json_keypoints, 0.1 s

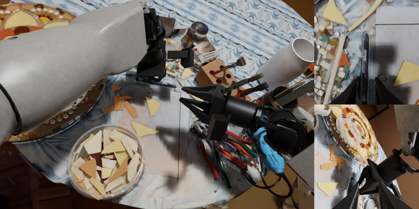R 476 -46 176, 59 75 -31, 58 -13 80, 26. L 600 -33 57, -5 -35 -94, -95 30 -6, 24. Camera 278 165 629, 36 -28 -89, -23 -95 20
{"right": {"points": [405.1, -135.4, 212.3, 462.6, -42.8, 157.1, 489.3, -48.7, 194.0]}, "left": {"points": [606.2, 9.0, 169.2, 579.0, -25.8, 55.4, 621.1, -39.2, 58.1]}}

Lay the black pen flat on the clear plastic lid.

{"right": {"points": [405.1, -135.2, 212.2, 462.4, -42.6, 156.7, 489.4, -48.5, 194.0]}, "left": {"points": [604.1, 7.7, 160.8, 575.4, -26.4, 47.1, 619.0, -40.6, 49.6]}}
